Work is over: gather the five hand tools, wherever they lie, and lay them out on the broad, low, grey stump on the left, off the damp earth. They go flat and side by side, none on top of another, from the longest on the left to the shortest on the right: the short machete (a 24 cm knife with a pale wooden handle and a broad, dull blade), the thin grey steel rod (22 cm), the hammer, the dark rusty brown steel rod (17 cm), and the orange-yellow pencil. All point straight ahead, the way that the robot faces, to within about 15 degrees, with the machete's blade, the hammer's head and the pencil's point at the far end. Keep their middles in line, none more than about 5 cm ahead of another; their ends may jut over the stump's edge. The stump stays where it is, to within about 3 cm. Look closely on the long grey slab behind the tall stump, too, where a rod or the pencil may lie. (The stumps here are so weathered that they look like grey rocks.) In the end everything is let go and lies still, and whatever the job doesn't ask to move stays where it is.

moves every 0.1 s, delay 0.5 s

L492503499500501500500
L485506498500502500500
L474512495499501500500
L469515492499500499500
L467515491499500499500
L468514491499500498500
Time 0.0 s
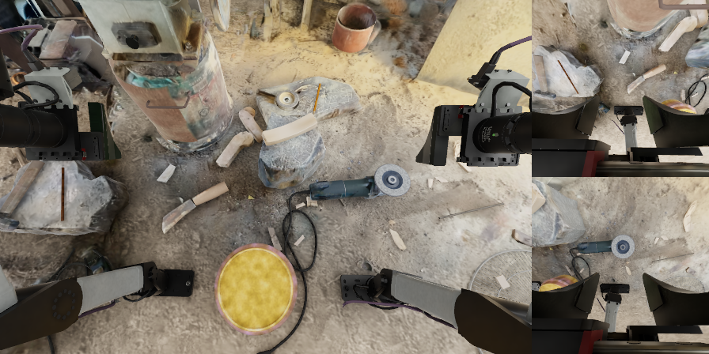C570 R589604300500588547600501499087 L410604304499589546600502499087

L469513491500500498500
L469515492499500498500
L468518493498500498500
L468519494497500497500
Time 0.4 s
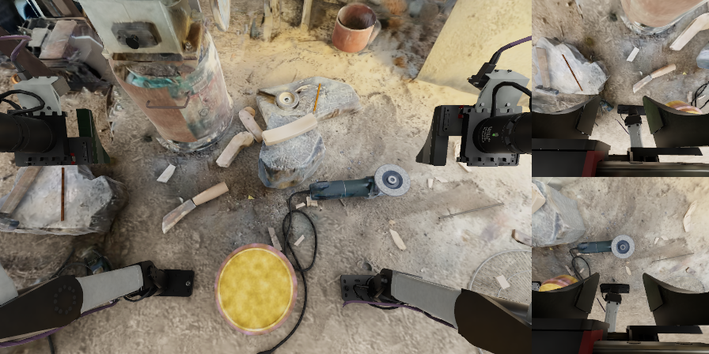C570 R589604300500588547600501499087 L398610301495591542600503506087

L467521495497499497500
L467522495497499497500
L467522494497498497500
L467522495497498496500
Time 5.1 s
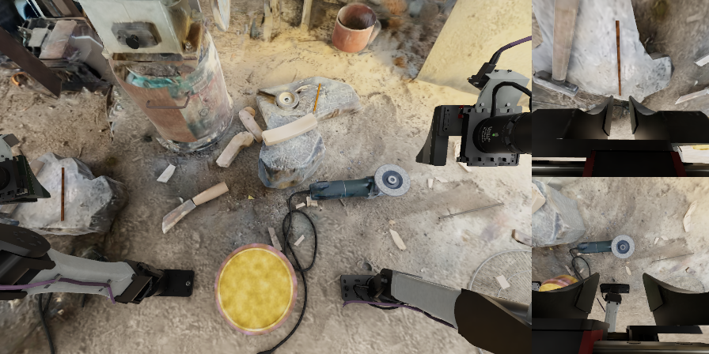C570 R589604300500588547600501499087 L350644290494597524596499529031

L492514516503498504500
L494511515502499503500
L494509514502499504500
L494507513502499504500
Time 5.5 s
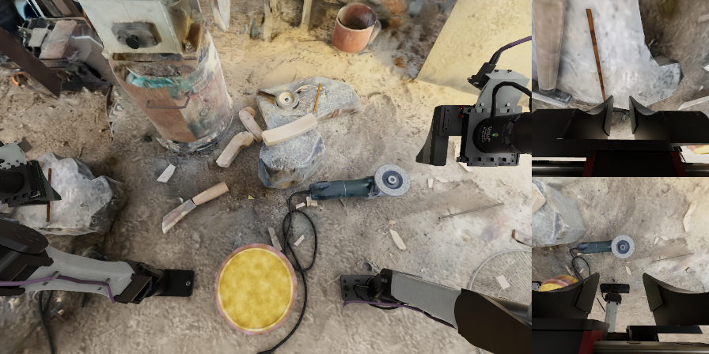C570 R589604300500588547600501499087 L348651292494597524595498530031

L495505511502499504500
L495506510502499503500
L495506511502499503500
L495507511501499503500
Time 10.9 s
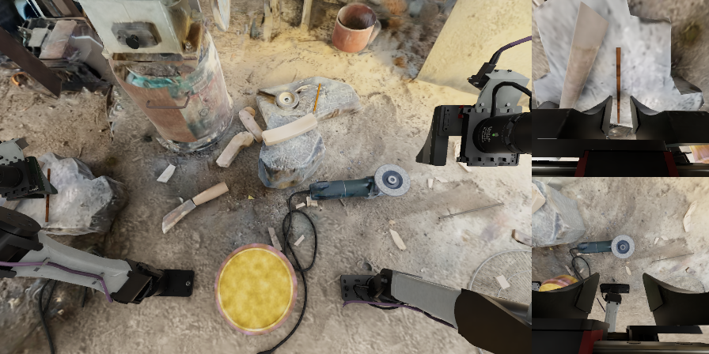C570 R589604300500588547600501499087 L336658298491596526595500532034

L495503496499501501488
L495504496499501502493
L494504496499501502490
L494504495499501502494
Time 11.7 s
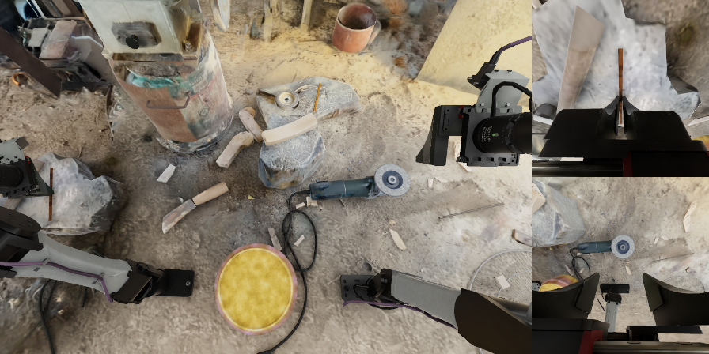C570 R589604300500588547600501499087 L337658299493596527595498531007

L494504495
L494504495
L494504495
L494504495
L494504495
L494504495
L494504495
L494504495
L494504495
L498497493497501500495
L502490490496500498494
L505475491497504499495
L508459493498508501494
L518452494499512503494
L528452496500514504494
L540457495501516503494
L548461495502517504494
L550475494502517503494
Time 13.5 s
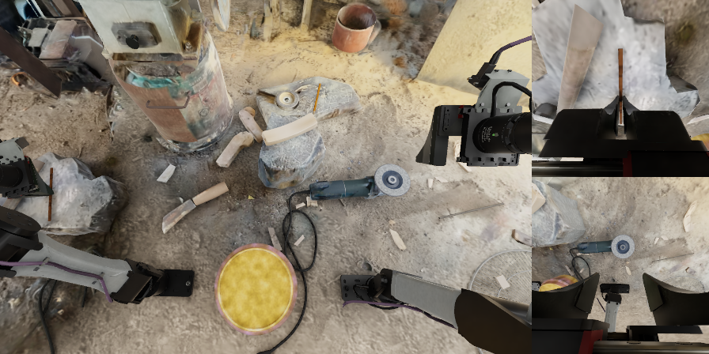C570 R589604300500588547600501499087 L337656299494596526596498529007

L548486495502516502494
L539495496502513501494
L530500498502511501494
L517495501504508503494
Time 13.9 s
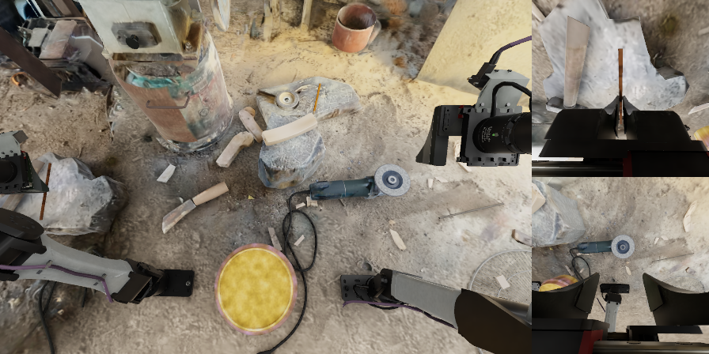C570 R589604300500588547600501499087 L344648299495596527599501517007

L510494502505506504494
L506493503506505504494
L506495503505504504494
L505496504505504503494
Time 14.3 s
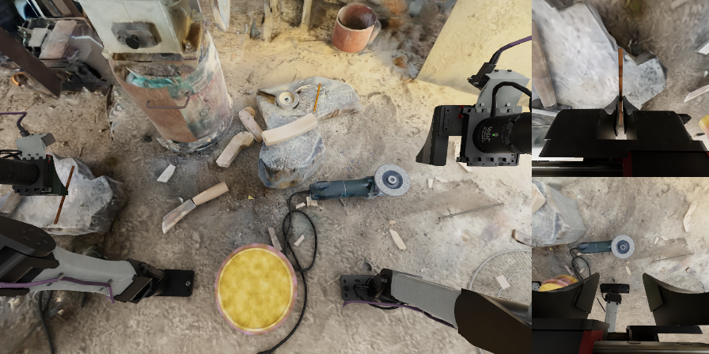C570 R589604300500588547600501499087 L359651296501597524600498504007

L504492505505504503494
L503490505505503503494
L503491505505503503494
L504491503504503503494
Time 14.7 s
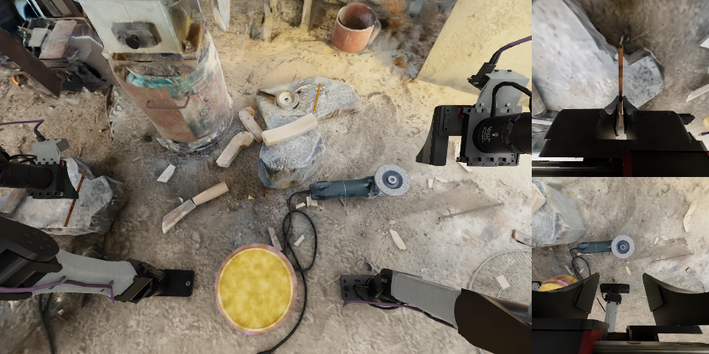C570 R589604300500588547600501499087 L361655295502597523600498501007

L504493503504503502494
L504495503503503502494
L504497503503503501494
L505498502503503501494
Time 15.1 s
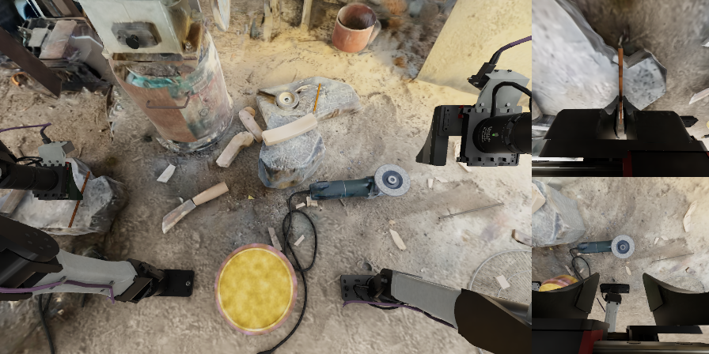C570 R589604300500588547600501499087 L361658295502597524600498500007

L505498502503503501494
L505498502502503501494
L505498502502503500514
L505498502502503500514
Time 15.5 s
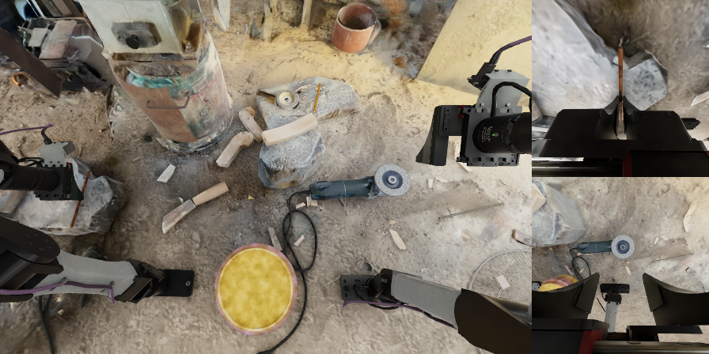C570 R589604300500588547600501499087 L361658295501597525600499500007

L505498502502503500512
L508498501501502498500
L508498501
L508498501
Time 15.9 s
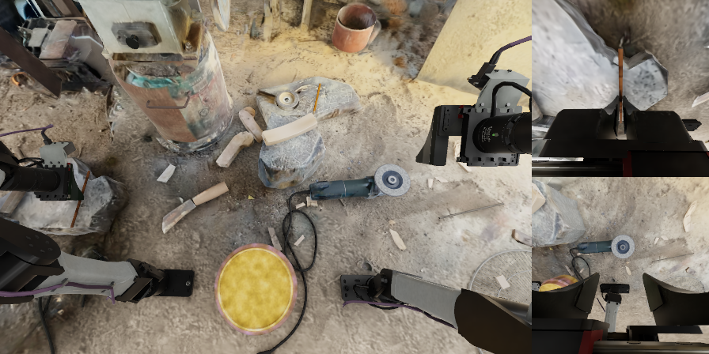C570 R589604300500588547600501499087 L361658295500597526600500500008

L507498502
L506498501
L504498500
L503498499
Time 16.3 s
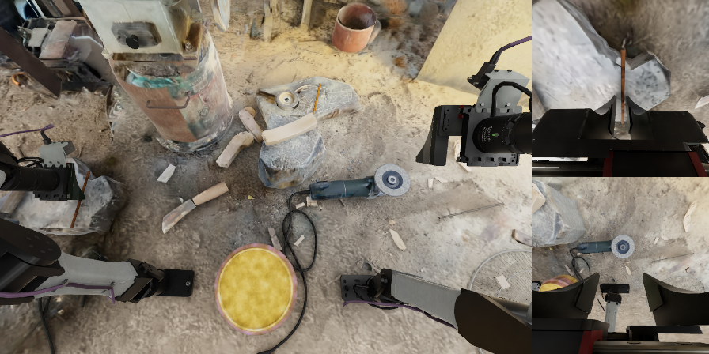C570 R589604300500588547600501499087 L360658296498596527600503499019

L502499498
L501498498
L500498497
L500498497
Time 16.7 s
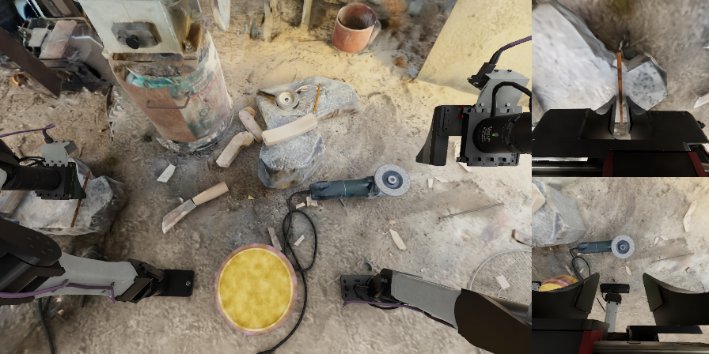C570 R589604300500588547600501499087 L361658297499596528600501497019

L500498497
L500499497
L498498498
L497498499
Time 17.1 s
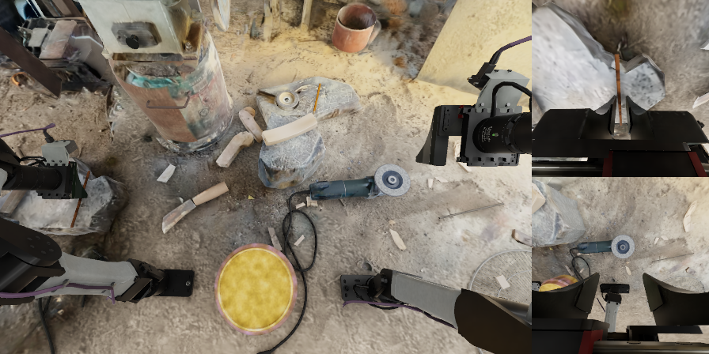C570 R589604300500588547600501499087 L362658297500596528600501497019

L497498499
L500492496499499500500
L503485493498499499500
L498475498500492500500
L489465505503486503500
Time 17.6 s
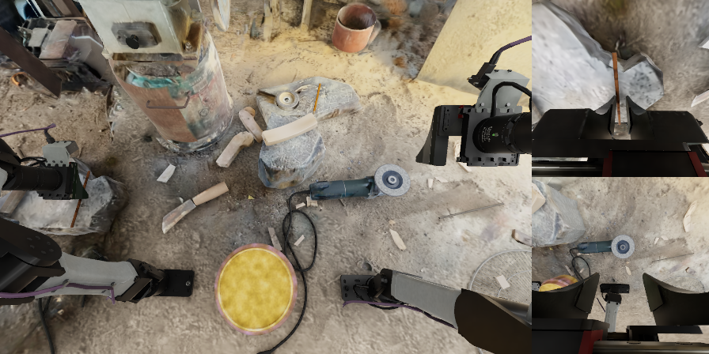C570 R589604300500588547600501499087 L363658297501596528600500497019

L483464509505480506500
L481469507506476506500
L481475503504473505500
L478478502504471505500
L473478502504470506500
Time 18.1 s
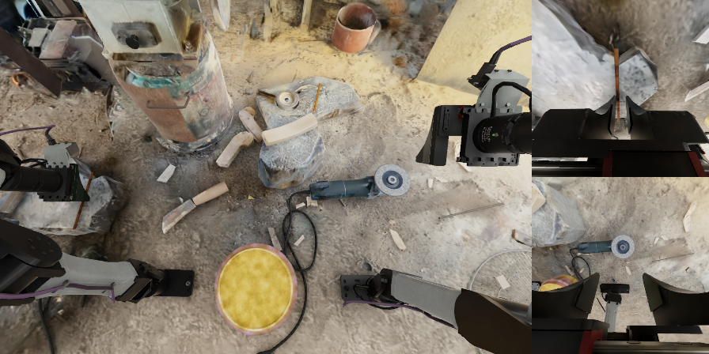C570 R589604300500588547600501499087 L365655295504597525600496501019

L472479503505469507500
L470479503505469508500
L469479504506469508500
L467479505506469509500
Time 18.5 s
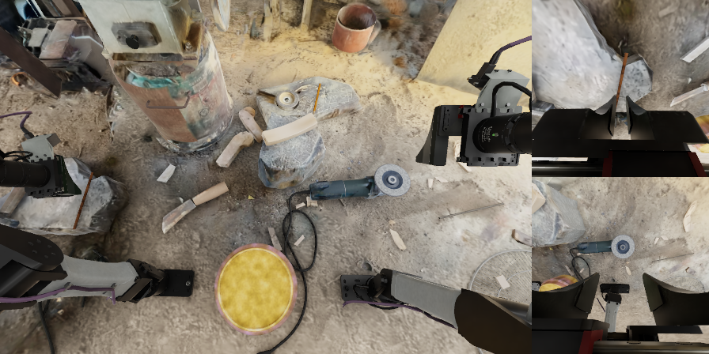C570 R589604300500588547600501499087 L363649296498596529597496522019

L466479505506469509500
L465480506506468510500
L465481506506468510500
L464483506506468510500
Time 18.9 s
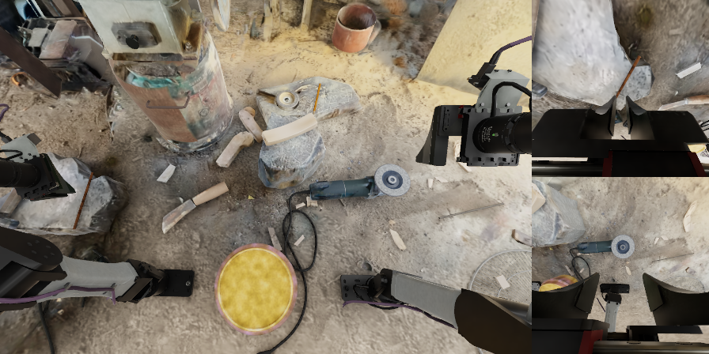C570 R589604300500588547600501499087 L361646296491596527588495548019

L463483506507468510500
L461484507507468510500
L461485507506468510500
L461487507506468510500
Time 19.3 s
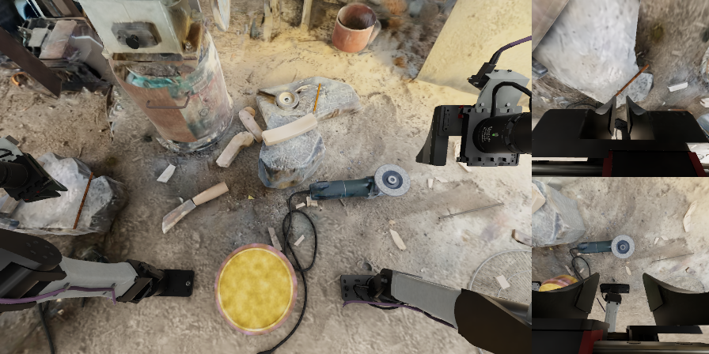C570 R589604300500588547600501499087 L357644295483595525572495570019

L461490506505468509500
L462494505504467508500
L462494504504467508500
L463494503504467508500
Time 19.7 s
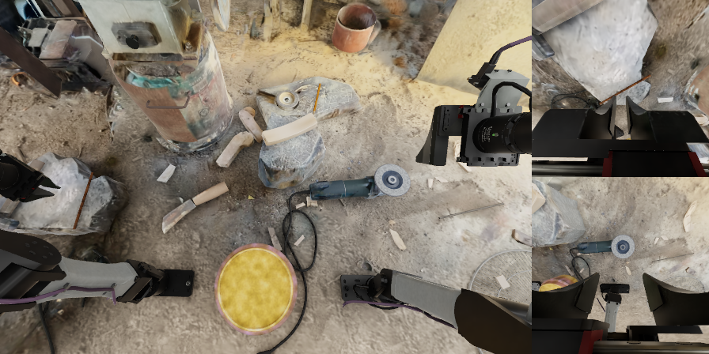C570 R589604300500588547600501499087 L354640295475594522550493586019

L464494502504468507500
L464494501503468507500
L466495499502467506500
L467496498502467506531
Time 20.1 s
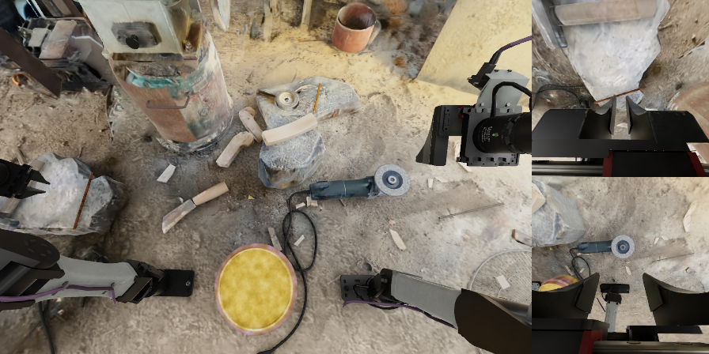C570 R589604300500588547600501499087 L349639296467593517524491597019

L468496497502467506531
L468497496502467505518
L468497496501467505500
L468498495501467505500
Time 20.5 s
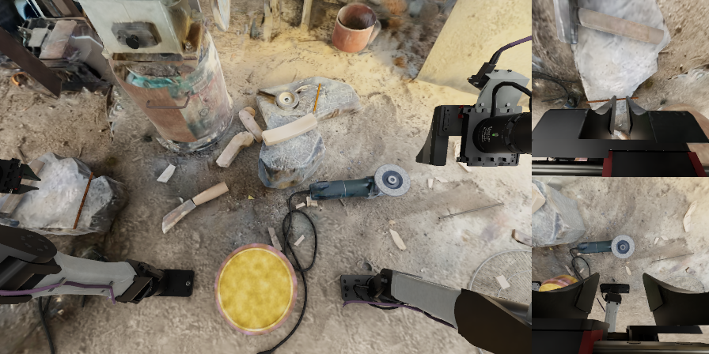C570 R589604300500588547600501499087 L344637297462592510497488599019

L469499495501468505500
L470500493500468505500
L469500493500468505500
L468501493500469505500
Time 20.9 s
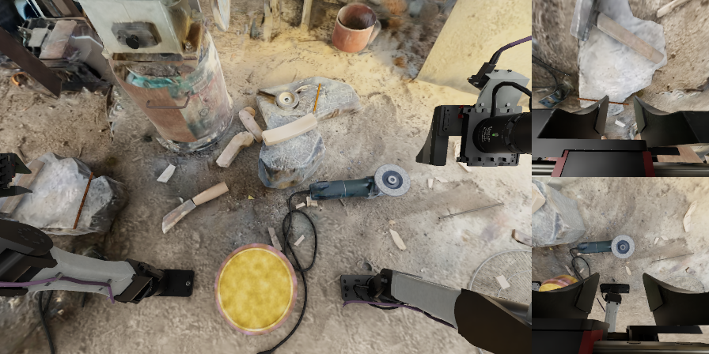C570 R589604300500588547600501499087 L340636298460592502470485594049

L468502492500469505500
L469503492500469505500
L469504491499470505500
L469506491499471505500
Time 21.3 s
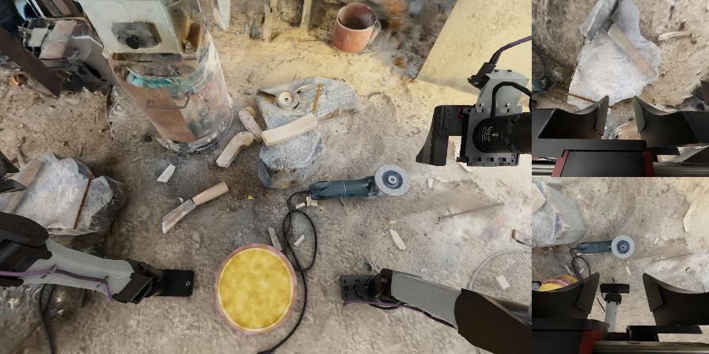C570 R589604300500588547600501499087 L335635298461592494445482582049

L469507490499471505500
L471509489499473504500
L473510488498475504500
L479509488497482503500
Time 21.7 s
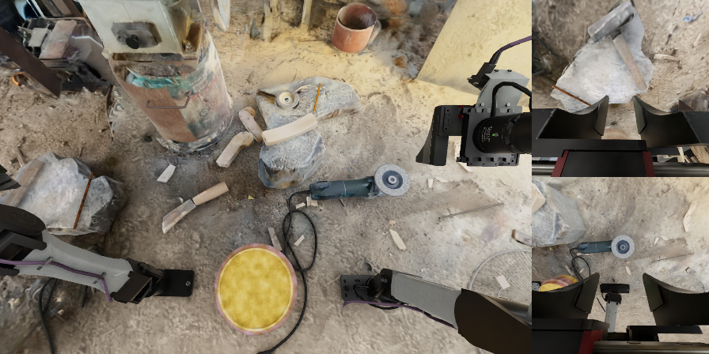C570 R589604300500588547600501499087 L330634298463592487426479563049

L481510488497485503500
L482510488497486503500
L480511489497488504500
L479513490496490504500
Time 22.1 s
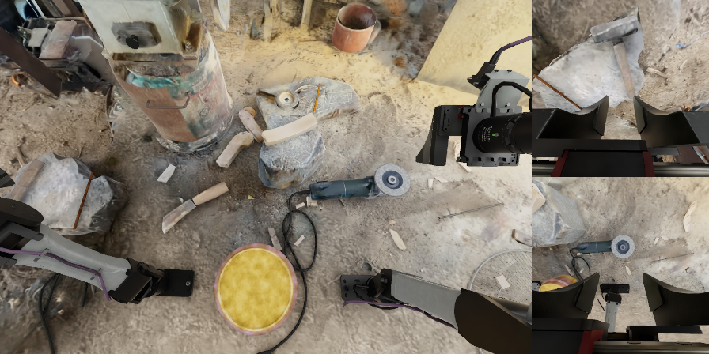C570 R589604300500588547600501499087 L324635298466592481413477543049

L480514489496493504500
L480515489495495503500
L481513490495496503500
L482513492495497503500
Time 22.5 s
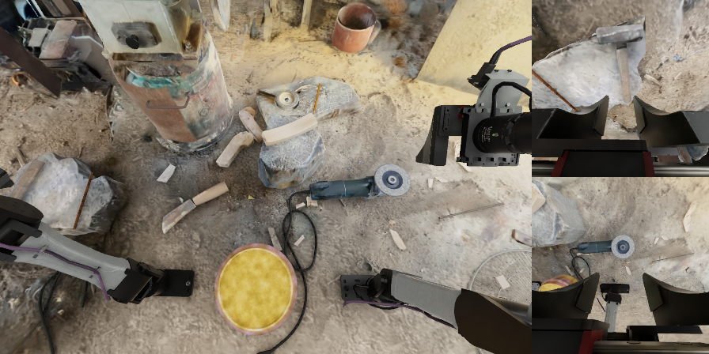C570 R589604300500588547600501499087 L323636297469593478408477532049

L483512493495498504500
L483511493495498504500
L483511493496498504500
L483510494496498504500
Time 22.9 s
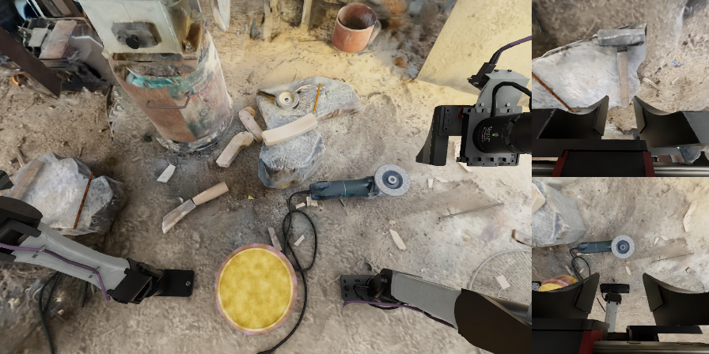C570 R589604300500588547600501499087 L322637296470593477407477529049

L485510495496498503500
L489508497497499502500
L493503499
L496496501
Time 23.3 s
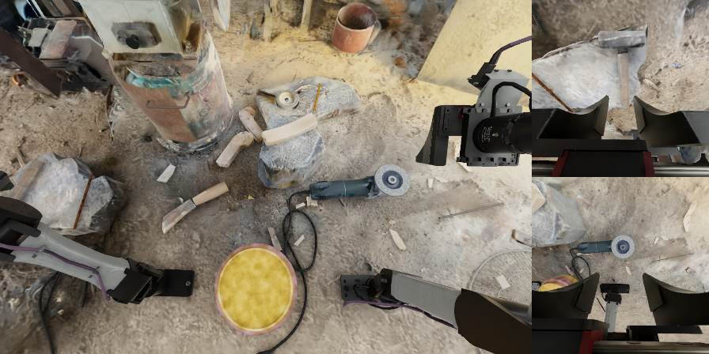C570 R589604300500588547600501499087 L321638296470592476407477529049

L498495500
L500495500
L500495501
L501495501
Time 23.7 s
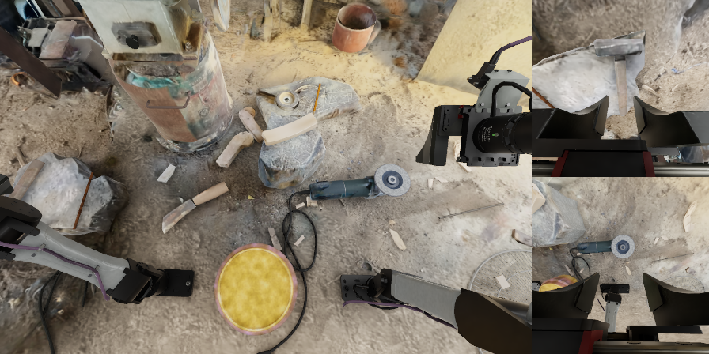C570 R589604300500588547600501499087 L318642294469591472407477528049

L501495500
L501496500
L501496500
L501496500
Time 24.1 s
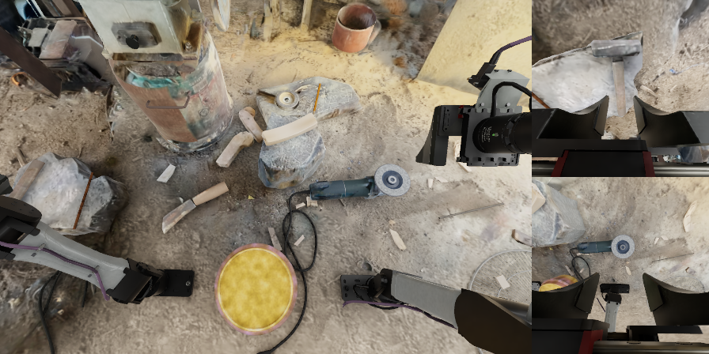C570 R589604300500588547600501499087 L317642294468591472407476528049

L501497500
L502498500
L502499500
L502498500
L502499500
L502499500
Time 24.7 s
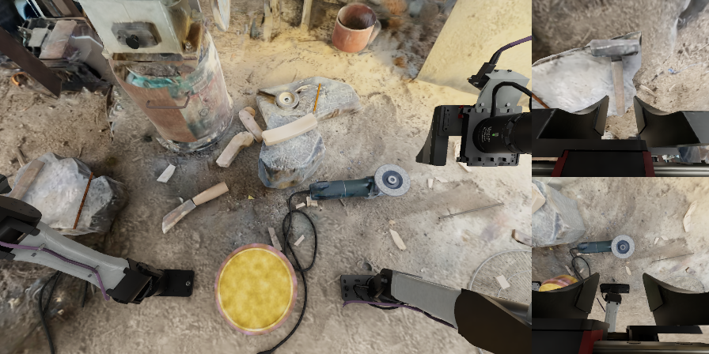C570 R589604300500588547600501499087 L317641294467591473407475528049

L502499499
L502499500
L502499500
L502499499
L502499499
L500507496503499499500
L498515491505499497500
L494522489509498496500
L488525492512499497500
L488523499512500498500
L489520504511502499500
L490516508509503501500
L492514507508503501500
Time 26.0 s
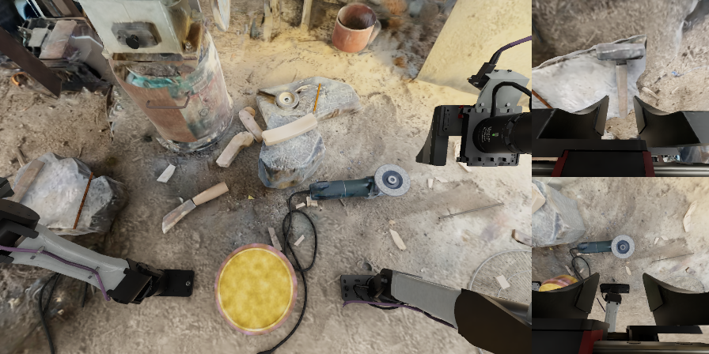C570 R589604300500588547600501499087 L318644290472592473405479525049

L493509506506503502500
L493507505505503502500
L493507504504502502500
L495506504503502502500
